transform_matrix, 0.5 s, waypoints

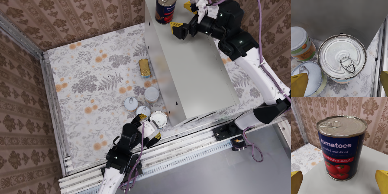R 475 -113 411, 78 58 -23, 59 -80 0, 92. L 142 103 136, 29 -76 -58, -94 -35 -1, 92. Camera 76 153 1006, 23 -8 -97, -31 -95 0
right matrix: 0.189 0.594 0.782 0.475 0.136 -0.805 0.578 -0.113 0.972 -0.003 -0.233 0.411; gripper: 0.092
left matrix: 0.198 -0.937 0.288 0.142 -0.543 -0.349 -0.764 0.103 0.816 -0.005 -0.578 0.136; gripper: 0.092

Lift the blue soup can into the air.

right matrix: -0.037 0.929 0.368 0.330 0.358 -0.331 0.873 -0.096 0.933 0.164 -0.320 0.435; gripper: 0.093
left matrix: 0.159 -0.930 0.333 0.167 -0.503 -0.366 -0.783 0.058 0.850 -0.043 -0.526 0.114; gripper: 0.093
